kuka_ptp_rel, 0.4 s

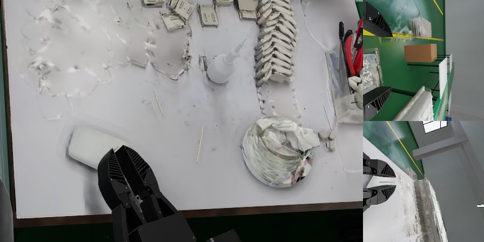R joints 58 -25 -9 -124 -37 -22 18, 295 -278 45, 95 31 -2, 30 -92 -26, 16. L joints 1 9 8 -157 16 77 -4, 476 213 185, 95 -19 -26, -19 -98 1, 94. Camera -1 -32 846, 37 -37 -85, -14 -93 34

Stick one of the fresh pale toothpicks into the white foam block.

R: PTP_REL {A1 11.32, A2 0.05, A3 -5.89, A4 -7.23, A5 -2.88, A6 -2.29, A7 1.47}
R: GRIP(72.1)
